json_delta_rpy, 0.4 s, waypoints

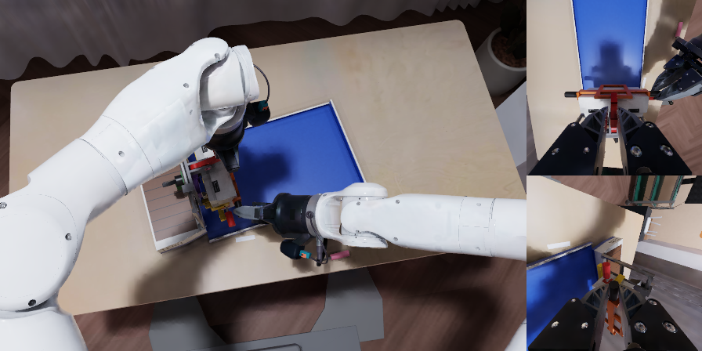R 388 26 151, 28 79 -55, -10 59 80, 14. L 484 51 227, -1 6 -100, -99 -16 0, 10. Camera 172 15 999, 31 -4 -95, -14 -99 0

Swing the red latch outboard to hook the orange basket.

{"right": {"position": {"x": 0.5, "y": -0.1, "z": 0.3}, "rotation": {"roll": 0.1, "pitch": -0.1, "yaw": 0.0}, "grip": 0.00}, "left": {"position": {"x": 1.5, "y": -5.3, "z": -8.8}, "rotation": {"roll": 6.0, "pitch": 1.2, "yaw": 0.6}, "grip": 0.07}}
